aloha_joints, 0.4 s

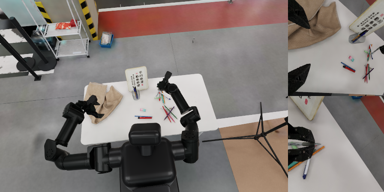R joints -50 -20 34 -65 -104 33 -69, 642 -202 97, 44 -6 -90, -53 -82 -20, 10. L joints -18 71 -18 -109 25 37 -61, 445 312 169, 22 -53 -82, -93 -38 0, 95. Camera -156 10 1437, 48 -3 -88, -11 -99 -2
[-0.321, 1.235, -0.315, -1.900, 0.433, 0.646, -1.058, 1.00, -0.874, -0.356, 0.591, -1.135, -1.809, 0.575, -1.210, 0.10]

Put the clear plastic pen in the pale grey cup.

[-0.321, 1.235, -0.315, -1.900, 0.433, 0.646, -1.058, 1.00, -0.657, -0.492, 0.643, -1.683, -1.593, 0.476, -1.122, 0.00]
